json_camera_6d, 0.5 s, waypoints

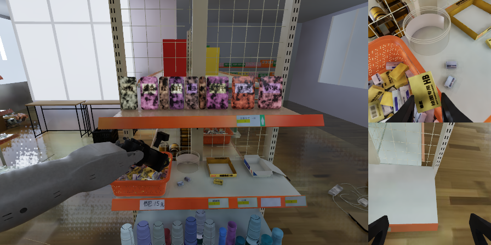R 355 762 742, 10 30 95, 99 -14 -6, 89. L -81 162 738, 40 35 85, 82 27 -50, 30. Base. Camera 517, 0 -95 -31
{"right": {"position": [0.355, 0.762, 0.742], "rotation": [-0.120, -0.942, 0.313, 0.988, -0.145, -0.056], "gripper": 0.089}, "left": {"position": [-0.081, 0.162, 0.738], "rotation": [0.403, -0.898, 0.177, 0.823, 0.271, -0.499], "gripper": 0.030}, "base": [0.000, 0.000, 0.000]}

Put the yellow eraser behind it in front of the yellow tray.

{"right": {"position": [0.355, 0.762, 0.742], "rotation": [-0.120, -0.942, 0.313, 0.988, -0.144, -0.056], "gripper": 0.089}, "left": {"position": [0.036, 0.188, 0.721], "rotation": [0.450, -0.855, 0.259, 0.799, 0.255, -0.545], "gripper": 0.015}, "base": [0.000, 0.000, 0.000]}
